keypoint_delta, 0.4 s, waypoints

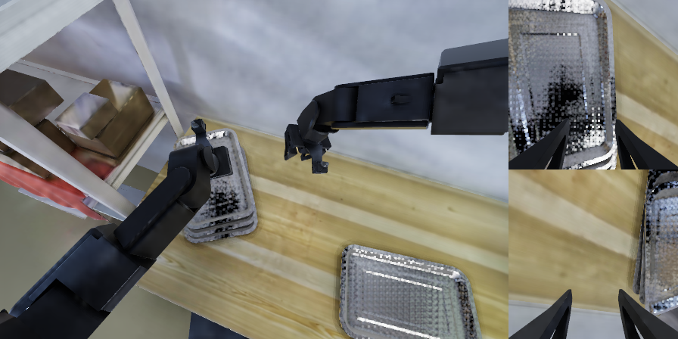R 106 519 338, -26 96 -3, -96 -26 -12, 47. L -97 518 306, 18 88 45, 96 -26 12, 47. Base. Camera 647, -1 87 50, 100 1 0

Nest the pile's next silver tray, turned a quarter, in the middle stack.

R501501501501501497493497497 L501500500504499501496501502 B504503522
